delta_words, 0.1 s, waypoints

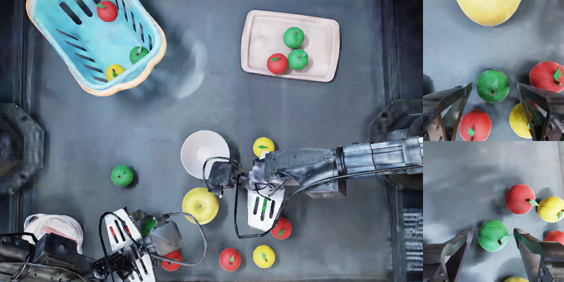R 116 690 -87, 5 94 -34, -26 -31 -91, 61. L -129 690 -150, 24 96 13, 42 2 -91, 61. Camera 719, 0 100 7, 100 0 0

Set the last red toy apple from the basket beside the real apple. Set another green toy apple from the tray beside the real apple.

R right 0 tipaway 0 open 1 L left 2 down 2 away 2 tipaway 0 open 1
